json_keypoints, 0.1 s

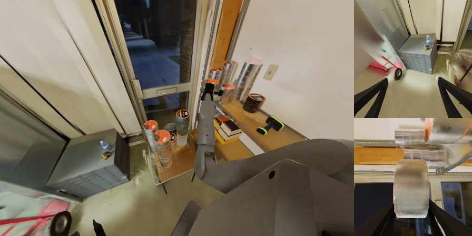R 469 -791 219, 34 -94 -3, -1 3 -100, 52. L 444 249 37, 93 0 -38, -11 -95 -28, 90. Base. Head -51 43. Camera 180 -6 601, 46 -56 -68, -77 -63 -1
{"right": {"points": [427.9, -678.6, 222.2, 469.6, -792.2, 255.0, 468.9, -790.2, 182.7]}, "left": {"points": [332.5, 249.4, 82.3, 437.2, 197.3, 21.3, 449.8, 301.6, 52.2]}, "base": [0.0, 0.0, 0.000], "head": [-0.882, 0.756]}

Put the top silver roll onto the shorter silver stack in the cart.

{"right": {"points": [426.8, -640.4, 219.2, 486.1, -745.0, 232.3, 485.7, -744.5, 201.5]}, "left": {"points": [332.5, 249.3, 82.4, 437.2, 197.4, 21.3, 449.8, 301.5, 52.1]}}
